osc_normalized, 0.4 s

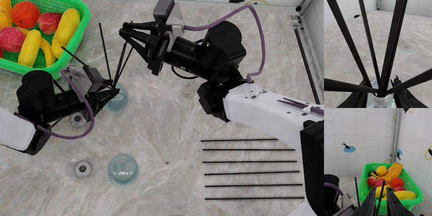R 391 11 269, 38 92 8, 92 -38 4, 12. L 378 54 75, 51 -84 -21, -85 -52 1, 29. Camera 4 -5 708, 45 -9 -89, -3 -100 9

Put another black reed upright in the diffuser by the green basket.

[-0.098, -0.180, 0.138, -0.041, 0.020, 0.007, 0.72, 0.002, 0.003, 0.000, 0.000, 0.000, 0.000, 0.52]
